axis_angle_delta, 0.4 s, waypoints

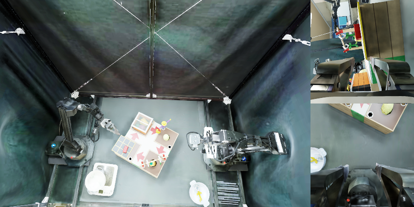R -2 -289 286, 1 22 -97, 100 0 1, 44. L 104 205 101, -67 -74 -7, 15 -4 -99, 27. Camera -220 -21 1244, 43 -1 -90, 3 -100 3

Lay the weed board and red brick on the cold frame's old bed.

right position: 0.0 0.0 0.0; rotation: -0.86 -0.22 0.47 0.2; gripper: 4.4
left position: 5.0 -0.8 4.5; rotation: -0.20 -0.91 -0.36 48.4; gripper: 2.8
